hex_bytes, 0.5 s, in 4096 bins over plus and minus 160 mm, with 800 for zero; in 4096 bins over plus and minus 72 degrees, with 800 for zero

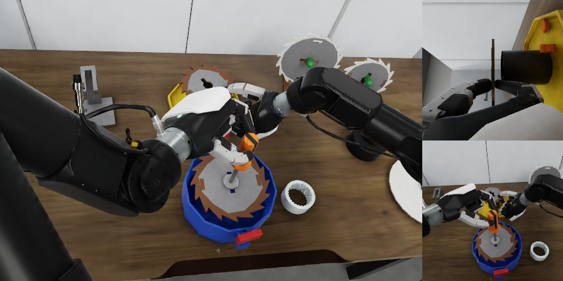R 117 626 520, -85 0 52, 0 100 -1, 3, tips -5 133 176, -4 153 173, -14 122 115, -33 124 111, -52 127 109. L 131 482 298, 81 58 -9, 18 -10 98, 24, tips 9 122 179, 8 165 176, 17 124 114, 36 124 110, 55 128 108. Camera 724, 12 84 53, 99 -14 0

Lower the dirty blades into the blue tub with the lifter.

7E38017FB800800800FFF8008008008008008008008008008008008008008008007F280C7F7800800800FFF80080080080180C804800800800800800800800800800
